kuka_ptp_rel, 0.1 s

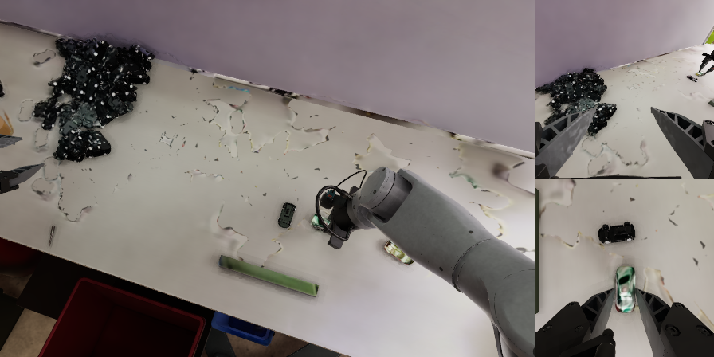R joints -6 -61 -36 -69 57 19 35, 465 -99 21, 5 33 -94, 99 -15 0, 28. L joints 152 -23 -139 -82 -54 4 -50, 360 515 197, 75 -37 -55, -45 -89 -1, 83. Camera 156 -51 848, 41 13 -90, 30 -95 0

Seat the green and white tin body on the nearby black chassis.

R: PTP_REL {A1 0.08, A2 -0.04, A3 -0.07, A4 0.08, A5 -0.29, A6 -0.29, A7 0.41}
R: GRIP(45.0)
